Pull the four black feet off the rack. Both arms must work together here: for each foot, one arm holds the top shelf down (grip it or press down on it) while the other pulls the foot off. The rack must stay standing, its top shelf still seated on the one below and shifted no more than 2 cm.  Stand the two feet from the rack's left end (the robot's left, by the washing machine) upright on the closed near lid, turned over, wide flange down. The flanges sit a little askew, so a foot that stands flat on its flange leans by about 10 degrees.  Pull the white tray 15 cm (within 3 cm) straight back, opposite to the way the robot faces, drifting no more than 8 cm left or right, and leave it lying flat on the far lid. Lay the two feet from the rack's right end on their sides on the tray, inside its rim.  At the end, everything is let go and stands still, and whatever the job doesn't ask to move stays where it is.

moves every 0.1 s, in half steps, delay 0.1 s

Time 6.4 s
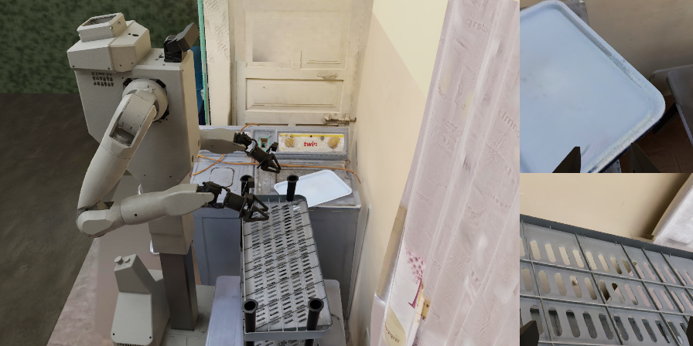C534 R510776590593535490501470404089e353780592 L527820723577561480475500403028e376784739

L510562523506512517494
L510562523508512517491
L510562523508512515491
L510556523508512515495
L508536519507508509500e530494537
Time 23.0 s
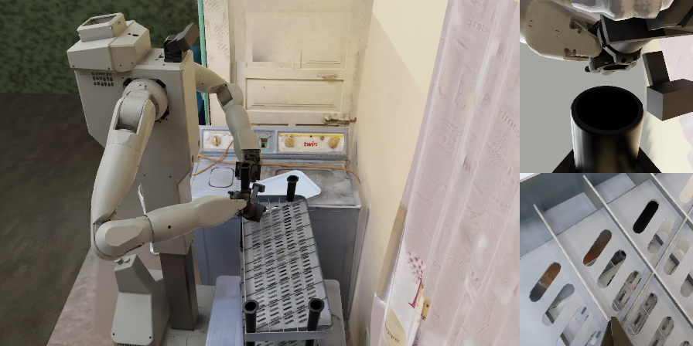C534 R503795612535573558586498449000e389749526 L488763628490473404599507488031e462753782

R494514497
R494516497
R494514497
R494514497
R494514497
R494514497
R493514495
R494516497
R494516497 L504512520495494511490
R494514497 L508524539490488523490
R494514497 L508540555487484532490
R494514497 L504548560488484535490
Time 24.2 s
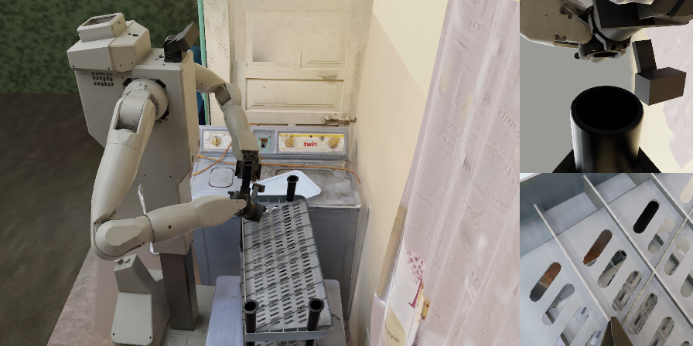C534 R502795612535573558586498450000e389749525 L490764633499467405598516493031e459753784

R494516497 L504546560488484535490
R494516497 L504542558487486533490
R493514495 L504542558487486533490
R494514497 L506542558487484533490e434516519
R494514497 L504540558487484533490e427518518
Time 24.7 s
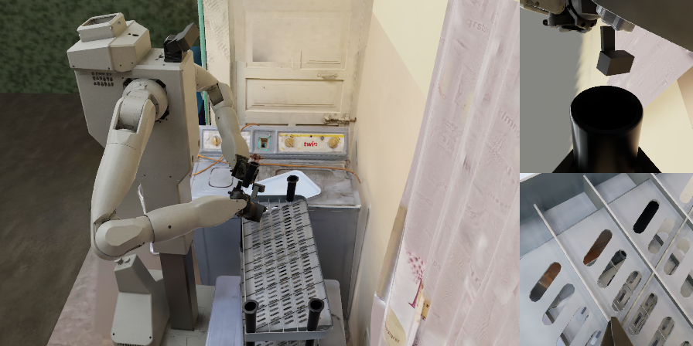C534 R502795612535573558586498450000e389749525 L493773647522460411589545502031e447754790

R494516497 L502544562484482538490e425516516
R494514497 L497552565484482540490
R494514497 L495554563486484538490
R494514497 L498544557486484536490
R494514497 L504536556485484534490e435506511
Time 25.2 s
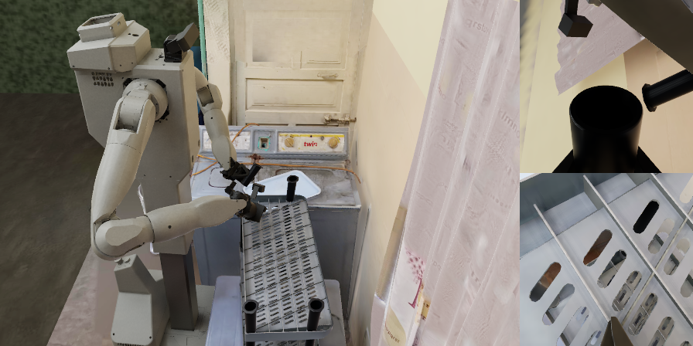C534 R502795612535573558586498450000e389749525 L494783661548460422570571506031e432756794

R493514495 L502536556485484532490e429508509
R494516497 L494544559484484536490e427504510
R494516497 L484556562482484542490e429500511
R494514497 L482552558484484540490
R494514497 L488542556486484536490
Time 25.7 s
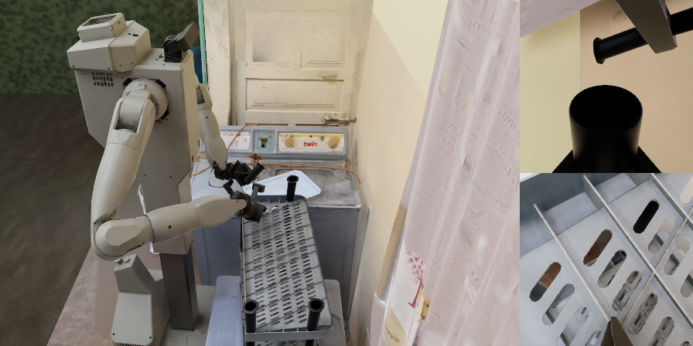C534 R502795612535573558586498450000e389749525 L497792675570467436545589504031e419757796

R493514495 L491534551485486532490
R494514497 L495532553483486530490e442494506
R494514497 L489536551483486532490e436496505
R493516495 L482542554482482536490e434492505
R494514497 L473548551480482540490
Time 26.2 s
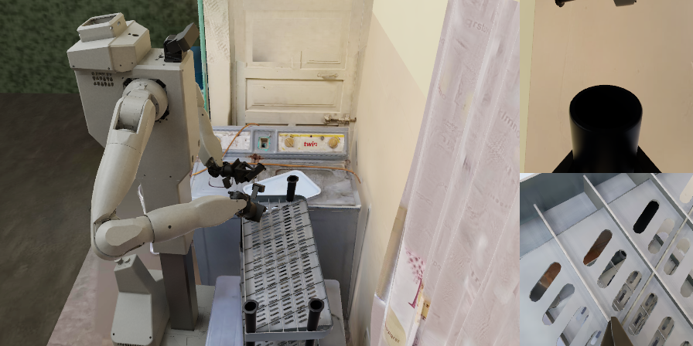C534 R502795612535573558586498450000e389749525 L498799689585481450520598496031e408754799

R494516497 L471542547480486536490
R494514497 L477534547481488532490
R494514497 L483530550481490530490e449480509
R494516497 L477532549481492532490e445478510
R494516497 L463540550476492537490e447470514
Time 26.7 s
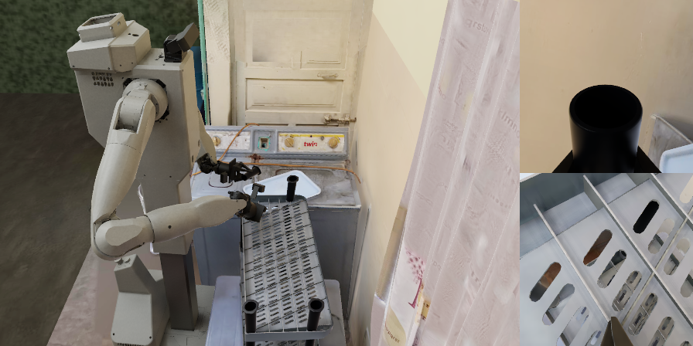C534 R502795612535573558586498450000e389749525 L494808701593500463492598480031e398750801

R493516495 L448546546474494541490
R494514497 L452540543475498535490
R494514497 L462532544477500531490e474458523
R493516495 L469526546477500529490e476458523
R493516495 L458530543473500531490
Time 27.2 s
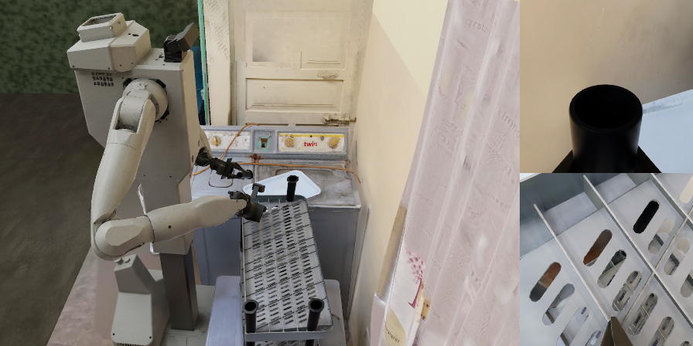C534 R502795612535573558586498450000e389749525 L487817713591519465466584458031e391741806

R494514497 L441538536473504533490
R494514497 L452530539475504529490
R494514497 L460526540475504527490
R494516497 L462526540475504527490
R494516497 L458526539473506527490
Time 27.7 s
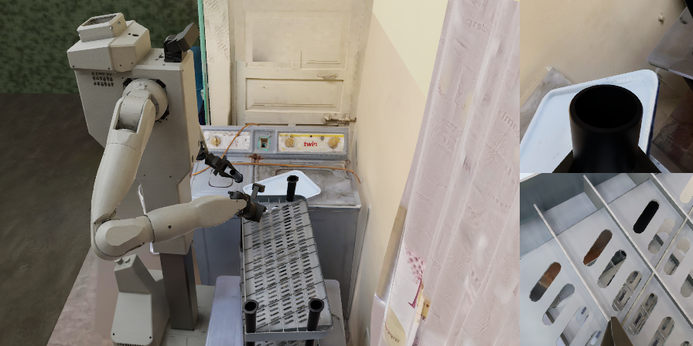C534 R502795612535573558586498450000e389749525 L475824721583533456445559440031e391730812

R493516495 L454528539473506527490
R494514497 L454526539472506525490
R494514497 L456524537472508525490
R494516497 L451526535472508525490e532470515
R494514497 L454526537472508525490e529476511
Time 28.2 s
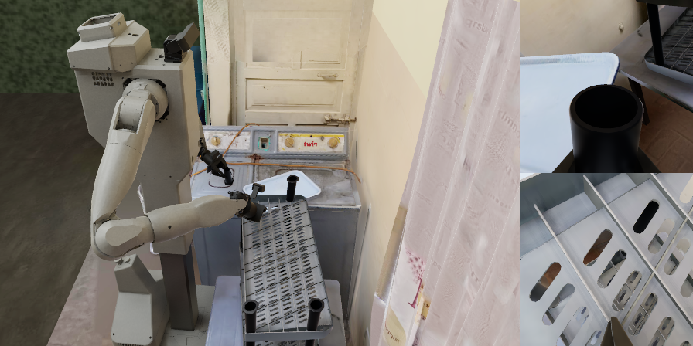C534 R502795612535573558586498450000e389749525 L464830729572538442431526432031e396721817

R494514497 L462522536472508523490
R494514497 L476516539472506519490
R494514497 L467518534474506519490
R494514497 L459522530476506519490
R494516497 L472516523479504512490
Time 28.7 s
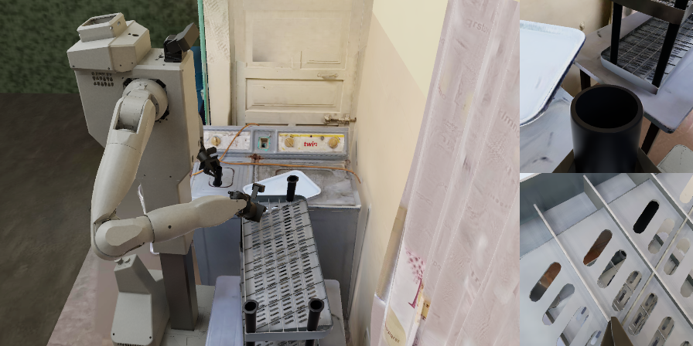C534 R502795612535573558586498450000e389749525 L452836737559535427424492435031e400718818

R494516497 L484512520485502508490
R494516497 L495520511492500505490
R493514495 L498528504
R494514497 L500528500498500500490e468532483
R494514497 L500518498e470522487
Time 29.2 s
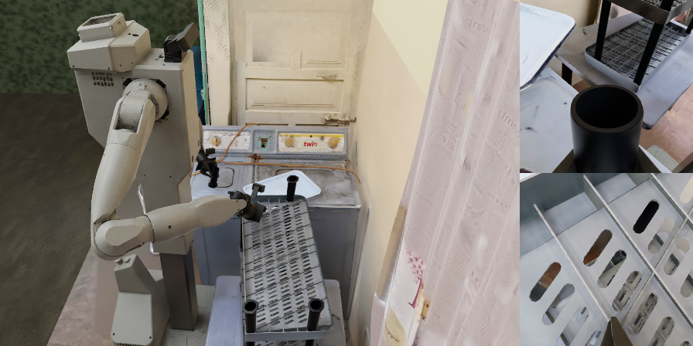C534 R503795612535573558586498450000e389749525 L448840740555531423423482438031e398722817

R494514497 L496518502
R494514497 L482522498
R494516497 L492520501
R493516495 L498516498
R494514497 L500516498e476520486
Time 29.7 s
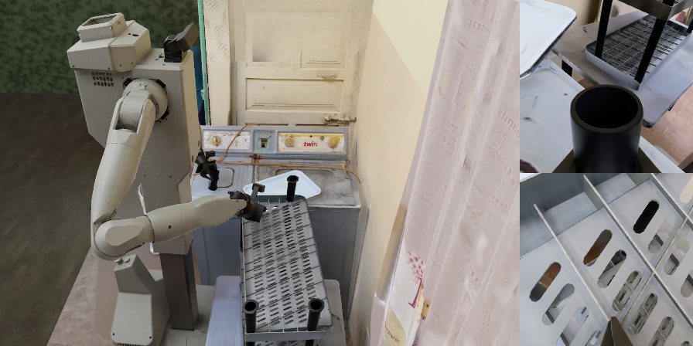C534 R503795612535573558586498450000e389749525 L448844740556531423424481438031e394726815

R494514497 L502516500e474520487
R493516495 L498512500
R493516495 L484510498
R494514497 L490506499500500502535
R494514497 L496502500500500500535
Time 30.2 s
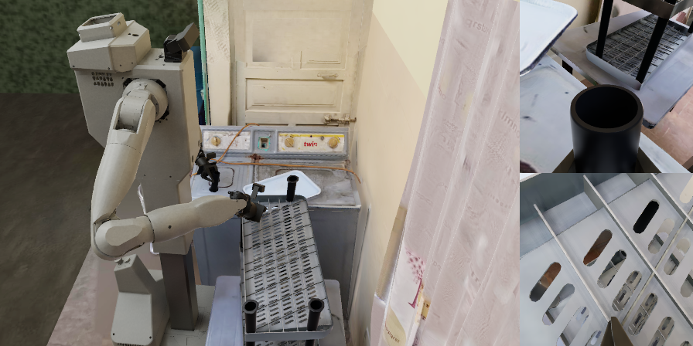C534 R503795612535573558586498450000e389749525 L449846740556530423424481438032e391729813

R494516497 L498502500500500500531
R493516495 L498502500500500500511
R494514497
R494514497
R494514497
R494516497
R494516497
R494514497
R494516497
R493516495
R493514495
R494516497
R494514497
R494514497
R494516497
R494516497
R494514497
R494514497
R496510498 L500480504507502507500
R498506500 L503462510515504512500
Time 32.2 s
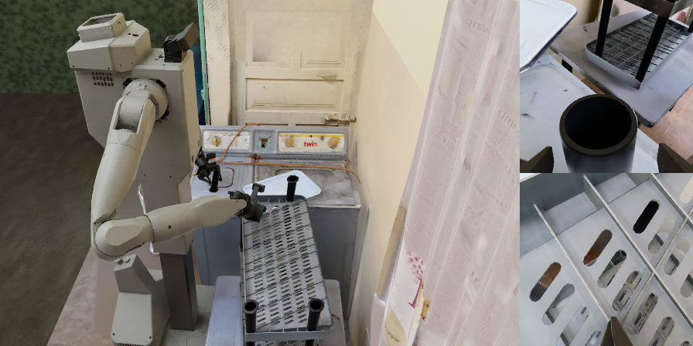C534 R503795612535573558586498450000e389749525 L448846740556532423425481437064e392727814

R500502502 L504436516522508518500
R502498504 L510428521526510519500
R502498504 L506442515522508516500e596396534
R502492504 L514432503523508508500e601396528
R505488506e509492493 L519424494528508501500e601394520
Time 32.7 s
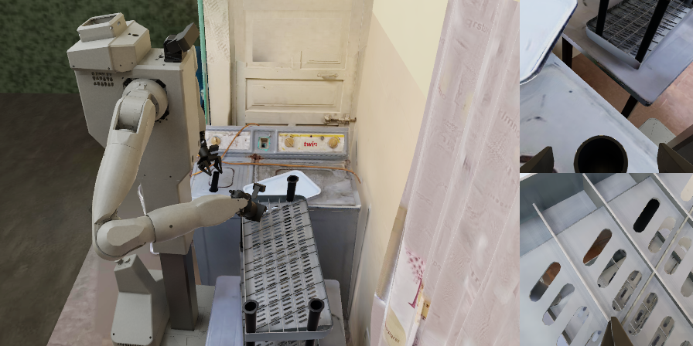C534 R503795611534575557586500449000e391749525 L448836742548549427424481437064e405709821

R505488506e511490491 L529434491522508496500e578418512
R503482506 L550432479520508482500e555440506
R505478508 L559436470523506469500e536460502
R505476508 L541452468512506477500
R505472510 L525464469512504481500
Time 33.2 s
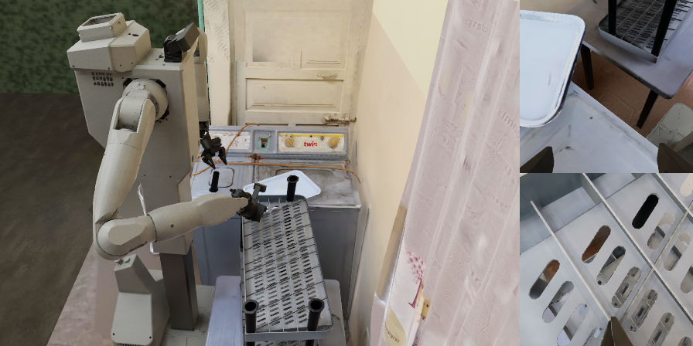C534 R502795611533576556586501448000e392747524 L457821737551555434420502440064e418695823

R505466510504498496500 L519468472520504476500
R505468510504498496500e509484489 L521466470510506481500
R503464512504496496500e511480487 L529464469510506479500
R505460510504496496500 L541462470517506472500
R507464511504496496500 L531466471510504479500
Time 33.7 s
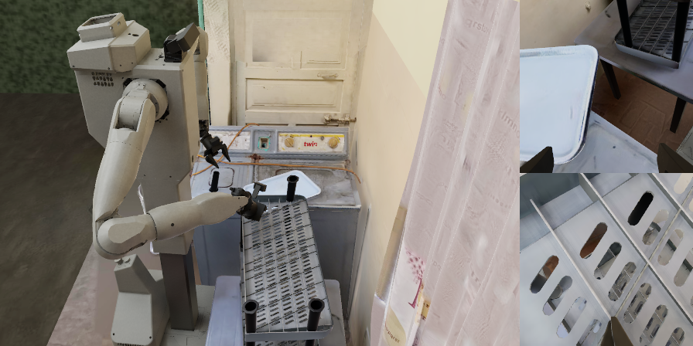C534 R502793610533577555585500448000e393745522 L461815731558553439420524445064e419695823

R509464513504498496500 L531466469510504479500
R511462513504498496500 L537466468517506472500
R520460516506498495500e525492493 L543454453517508466500
R528460515506498495500e532494495 L549450451514508464500
R535464512 L548458455516508464500
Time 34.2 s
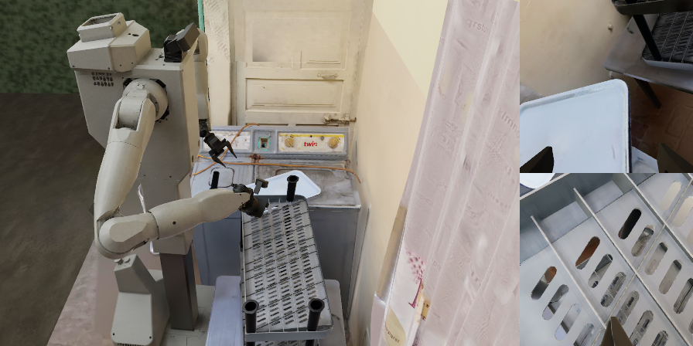C534 R504789610533576555585501448000e395744521 L470806722566546441425550456064e418698823

R537472512 L548460455516508464500
R536476518504498498500 L547460453515508466500
R533478523 L547462453515508466500
R534476521504498496500e537506506 L547466453516510464500
R536478518504498496500e534502502 L547468453514510464500
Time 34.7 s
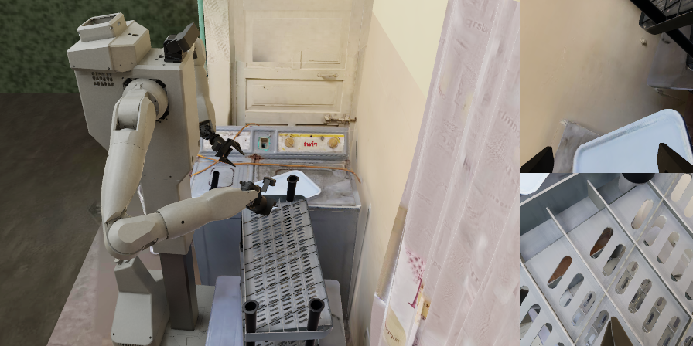C534 R511788610533577554585501447000e401746522 L481797711573534441442577473064e414708821

R534476517504500496500 L547470453515510466500
R536474514503500494500 L549472453514510464500
R530476521506498495500 L550474455514512464500e479570476
R526480521506498495500 L550480455515512466500
R524482520504498496500e528496501 L546484457513512467500
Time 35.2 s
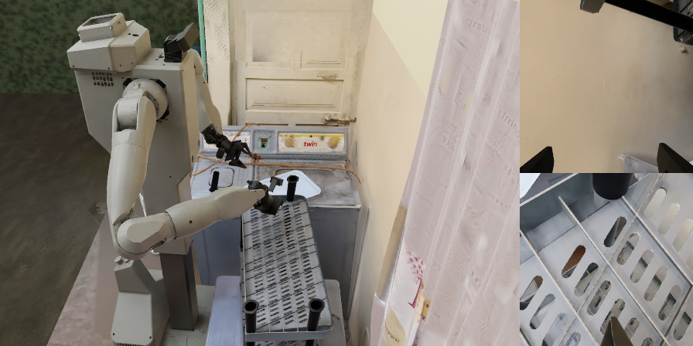C534 R518788610534577553584500446000e407747524 L492790699574520435467594491064e410723817

R522482520e530492499 L539492454513512468500
R524478516504496496500 L550486455512514465500
R527476509504498496500 L552484454512514465500
R522484516506498495500 L548488457512514465500
R514490523506496495500 L544488457512514465500
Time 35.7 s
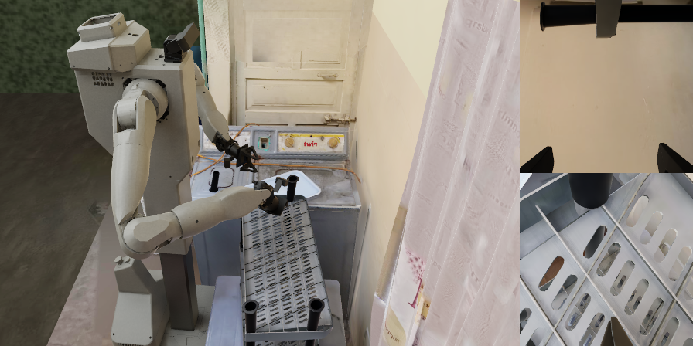C534 R523789610534578552584500445000e412747524 L501788688569508428496600507064e410738810

R511492525506496497500e518496500 L542490457512512465500
R512490521506496497500e518492498 L542488459512512465500
R518482514505498493500 L540488460510512465500
R517484508503498494500 L540488460510512463500
R509492513504498496500 L538490462510512463500
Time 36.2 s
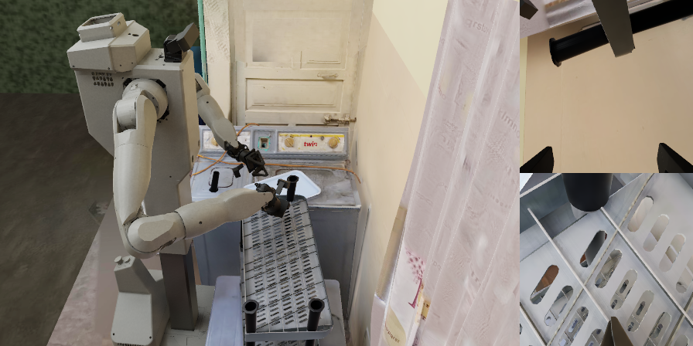C534 R524792612534578553584501445000e414747525 L510787678561497421528594518064e416749803

R506492517504496496500 L536490462510512463500
R504490520506496495500e510492495 L536490462508510463500
R502490520506496495500e510490495 L534490462508510463500
R500490516504496498500 L532490464508510463500
R499492512 L533488466508510461500
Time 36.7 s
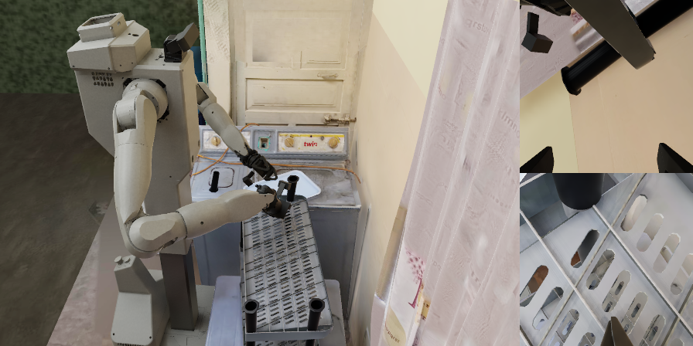C534 R525793612535577553584500446000e415746524 L517787669549487414558578522064e424758794

R497494512 L533488468508508461500
R495494513 L531490469508508461500
R493496511 L529490467506510461500
R493498511e501486492 L529492469506510463500
R491500509e501484490 L531490469506508461500
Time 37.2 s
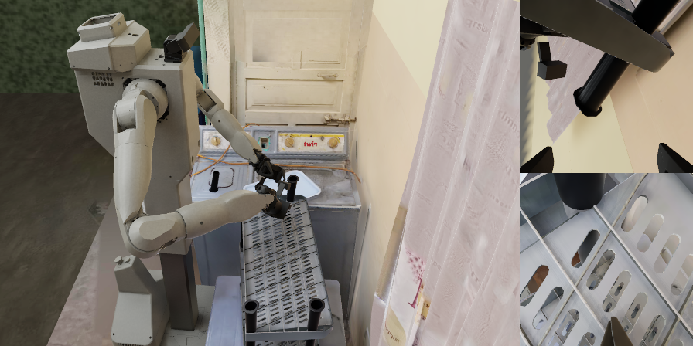C534 R525793612535577554584499446000e415745524 L523786662536480409583552521064e433763787

R491502507 L527490469506508461500
R491502509 L518492480504506477500
R489504509 L514492482502506480500
R489504507 L512494483503506476500
R487506507 L514500484506506477500
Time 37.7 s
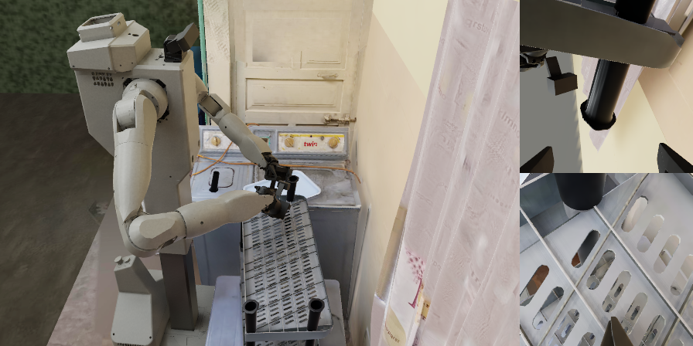C534 R525793612536576554584499446000e415743522 L528785656525476406594528518064e440766780

R487506507 L511492487501504486500
R487506507e501488492 L511490489499502486500
R486508505e501486492 L509496489500504484500
R486506505 L509498487502506484500e534490494
R486508505 L511494487502504482500e540484498
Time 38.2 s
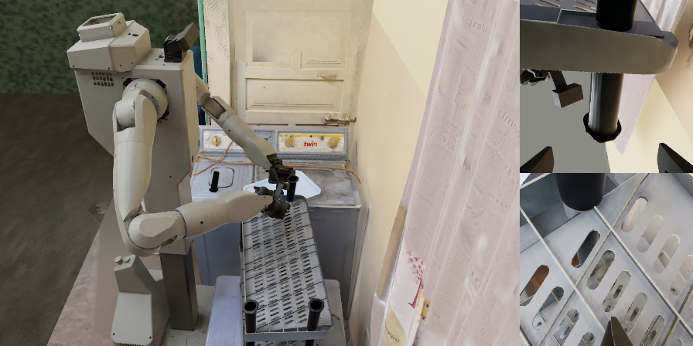C534 R525793612537575555584498446000e415742521 L529786653518475405598515515064e444767777

R486510505 L515488492502502484500
R486508505 L518486500501500490500
R486510505 L508496501
R486510505
R486508505
